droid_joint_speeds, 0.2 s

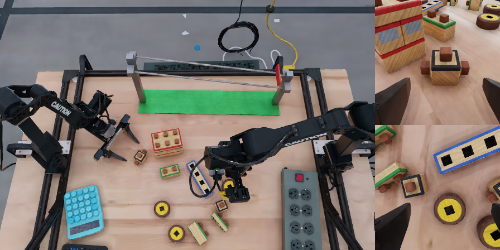R joints 8 101 74 -51 -6 2, -74 -101 100, -13 21 -97, 98 14 -11, 78. L joints 50 95 15 11 66 67, 48 213 30, -48 -79 -38, -86 51 1, 70. Camera -304 2 1023, 41 1 -91, 0 -100 -1

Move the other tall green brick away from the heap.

[0.20, 0.03, -0.31, 0.82, -0.06, -0.15, 0.01, 0.00, 0.00, 0.00, 0.00, 0.00, 0.00, 0.12]
